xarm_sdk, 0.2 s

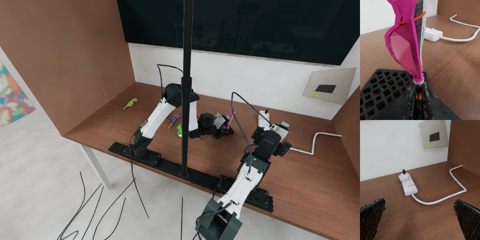R 232 -331 178, 94 -33 -11, -34 -93 -12, 91. L 348 -125 46, 66 -69 -28, -73 -69 -2, 10. Camera -390 -125 675, 72 29 -63, 38 -93 0
right.set_servo_cartesian([232.2, -331.2, 178.0, -133.4, -80.5, -66.3])
right.set_gripper_position(850)
left.set_servo_cartesian([348.2, -125.5, 45.7, -175.3, -73.8, -51.2])
left.set_gripper_position(91)

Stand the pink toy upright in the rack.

right.set_servo_cartesian([232.2, -331.2, 178.0, -133.5, -80.5, -66.1])
left.set_servo_cartesian([342.0, -114.9, 35.2, -179.7, -72.8, -46.9])
left.set_gripper_position(0)
